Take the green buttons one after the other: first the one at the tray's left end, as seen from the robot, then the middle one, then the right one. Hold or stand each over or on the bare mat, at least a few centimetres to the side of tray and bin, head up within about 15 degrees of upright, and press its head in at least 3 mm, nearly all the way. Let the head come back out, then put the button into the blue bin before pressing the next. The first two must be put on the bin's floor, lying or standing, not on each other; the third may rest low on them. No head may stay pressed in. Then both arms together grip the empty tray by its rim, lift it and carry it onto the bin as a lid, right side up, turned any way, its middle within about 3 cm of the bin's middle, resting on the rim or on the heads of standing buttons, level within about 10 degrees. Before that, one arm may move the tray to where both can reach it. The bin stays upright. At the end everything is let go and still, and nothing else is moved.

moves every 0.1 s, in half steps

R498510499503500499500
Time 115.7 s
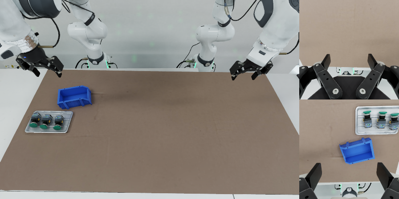C554 R398633372499599511400499503087e401584481 L605642379501599512400501499087e610583489

R495520498506498501500
R484566493520496500500
R470606489532492501500
R457648483543488502468
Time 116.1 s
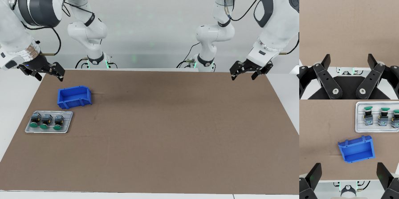C554 R397642372499598520400499501087e401586476 L605642379501599512400501499087e610583489

R447674476551486503468
R443680472556486503469
R442678469556484503485
R443674465556484503500
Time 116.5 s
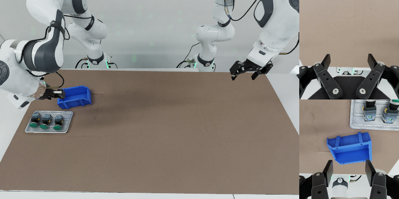C554 R389671371496589546400498494056e400597456 L605642379501599512400501499087e610583489

R444670464554484502500
R448650465549486503500
R452634465545486503500
R463588470530490502500
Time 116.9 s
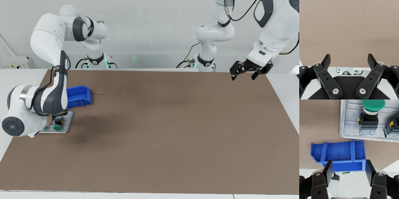C554 R383696368491574567401500488056e399619436 L605642379501599512400501499087e610583489

R475548473517494501500
R485510480506496501500
R489484486
R491476491
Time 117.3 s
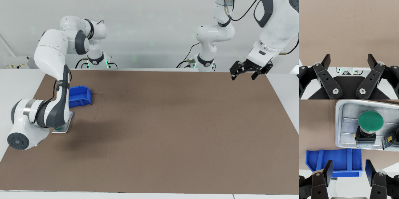C554 R382702365490571570401500487056e398631430 L605642379501599512400501499087e610583489

R490480498
R489488500
R490492502
R492494503
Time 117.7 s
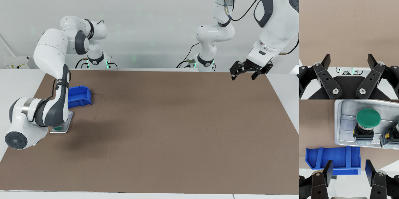C554 R381700365490571570401500486056e398631430 L605642379501599512400501499087e610583489

R496496500
hold
hold
hold
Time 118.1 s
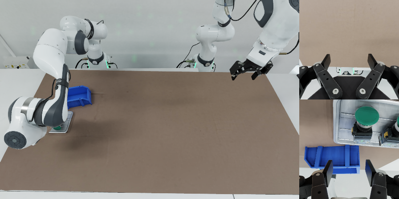C554 R380699365490571570401500485056e398631430 L605642379501599512400501499087e610583489

hold
hold
hold
hold
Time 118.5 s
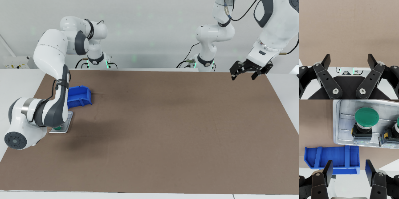C554 R380700365490571570401500485056e398631430 L605642379501599512400501499087e610583489

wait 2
R493504506496500498500
R486510511492500499500
R465522524479500497500
R450528543468500494500
R456518555472500494500
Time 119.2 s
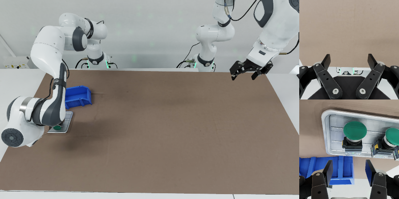C554 R375705363489578562401499485056e396625432 L605642379501599512400501499087e610583489

R472506566481502494500
R492518560489502495500
R506544545493500497500
R510562531
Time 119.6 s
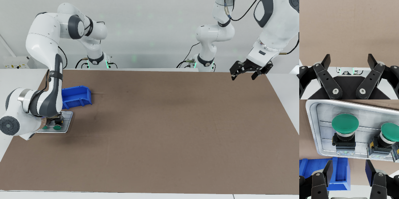C554 R371708368491581558401500484056e395615439 L605642379501599512400501499087e610583489

R511570525
R506554520
R504540515
R504530511
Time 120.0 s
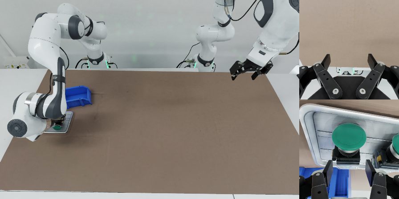C554 R372715369491581558401501483056e395615439 L605642379501599512400501499087e610583489

R503524508
R503520508496504500500
R503516508496504500500
R503514508497506501460
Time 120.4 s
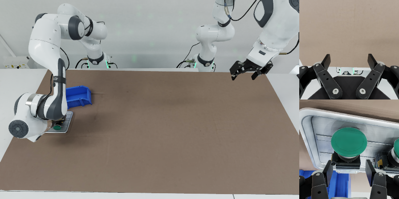C554 R372717369490581558401501483055e395615438 L605642379501599512400501499087e610583489

R503512508497506501460
R503510508497506501460
R503508508497506501460
R503498508496504500461
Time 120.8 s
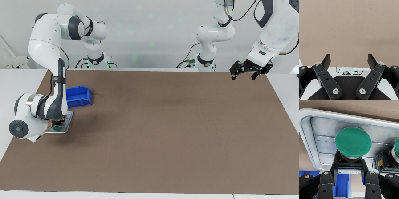C554 R372717370490581558401500484039e395615438 L605642379501599512400501499087e610583489

R503488508496504498461
R505454509
R506420507
R522404510492492488490
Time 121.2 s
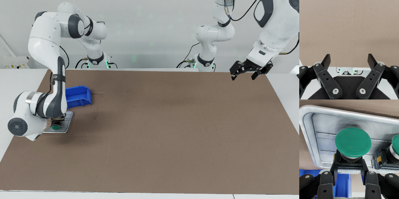C554 R372714369490582556401500484039e395613440 L605642379501599512400501499087e610583489

R540398514488484479490
R573422522476466461490 L487504501499504502500
R598448531468452446490 L475508502497506501500
R610470539462444439490 L428524503494518504460
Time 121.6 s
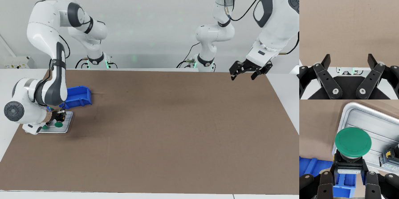C554 R380706368496588547405511471039e396604447 L605642379501599512400501499087e610583489

R613478547459440435490 L384538504490530508460
R614480549457438434490 L342552510488540512460
R610478548457438434490 L325556517485546513460
R609478545455438435490 L321556522483548512460
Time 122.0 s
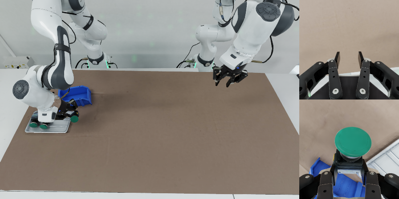C554 R398705371515595529426530440039e396593462 L585649377499600508401498516046e608583490

R609478541455438435490 L324554526483548514460
R609478536454436437490 L327552529483548514467
R609478532454436437490 L329552528483548514484
R609478525452438436490 L329552524483548514493
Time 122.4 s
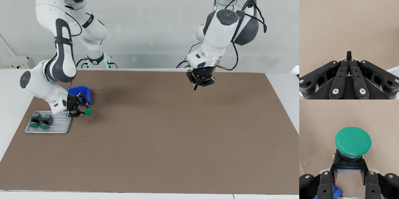C554 R417705377543589516466533412039e397588471 L553658379493600499409494542000e604583490

R611476522452438436490 L327554518484548515500
R610476519450438436490 L323558512486548516500
R611474517450438436490 L320562509486550516500
R601482515457444441490 L318564505486550516500
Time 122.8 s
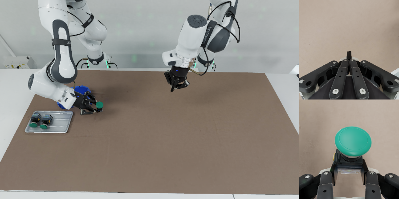C554 R433705381565575513503515401039e397588471 L527667382486599493423493563000e600584487

R590492510463450446490 L316562504486550516500
R564520500474466460490 L315560502486550516500
R541540492485478471490 L313556496487550514500
R525540487491488481490 L313554492485550513500
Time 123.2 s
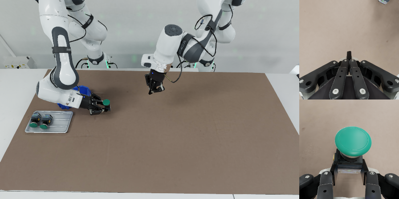C554 R441710385573566517521502402039e396590467 L500676385476597492441493580000e594588478

R518530480493494486490 L310554488483550512500
R514514474492496488490 L308556488483550512500
R513502471492498490490 L308556488483550512500
R514496469492498490490 L329548486486544511500
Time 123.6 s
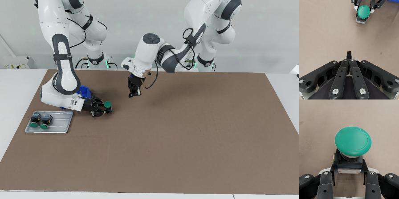C554 R441716385574565518523502403039e395592463 L473685387469595491463496593000e585597466

R514494469493498490490 L349540484486538511500
R513496471493498490490 L396524482490526508500
R513496471493498490490 L434508481493516506500
R514494469493498490490 L466496482494510504500
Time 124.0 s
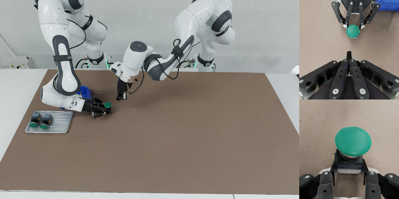C554 R441717385574565518523502403039e395593462 L459691386465593493474498596000e577605459

R514490469493498490490 L482488485495506502500
R514488469493498490490 L489488491496506500500
R514486469493498490490 L492490494496504500500
R514484469493498490490 L491494496496504500500
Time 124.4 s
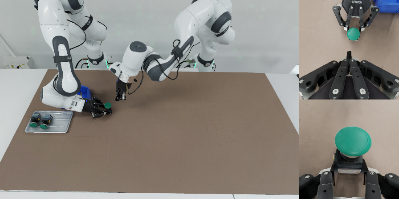C554 R442718384574564518523500403039e395593461 L458690385464593492475498597000e577606458

R512486473495498491490 L493494497
R507490484497498492490 L493496497
R503494493 L495498498
L495500498
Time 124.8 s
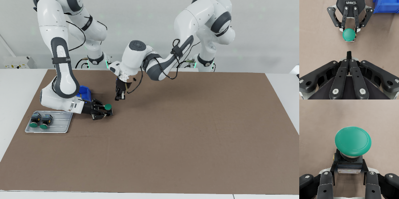C554 R443717381576562517523497403039e395594460 L457689385464593491476500597000e577606458

R500498504 L496502498
R500496504
R502496505
R500498504
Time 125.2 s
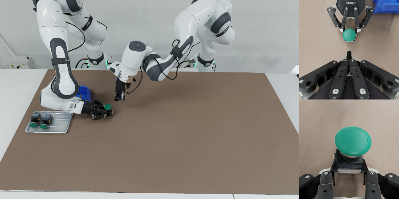C554 R443717381577562517524498403039e394595459 L457690385464593491476500597000e576606458

R501498503
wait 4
L495502498
R498500504 L486504496
R498504504 L458516490
R498508504 L431528482
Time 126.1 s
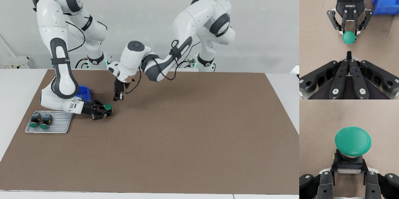C554 R443717381577562517524498403039e394595459 L454690384463592491477501597000e575609457

R498512504 L418536478
R498518504 L412540471
R498518504 L435536475503494499500
R499520502 L457528478503494499500
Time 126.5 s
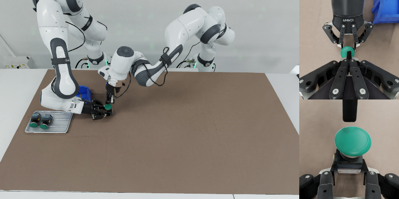C554 R443717382577561518524498403039e394595459 L443695383463592492479500598000e567618454

R499518502 L481530483503494499500
R498518499 L497532488501494498500
R498518499 L504534491500494496500
R498518499 L503536493499494497500
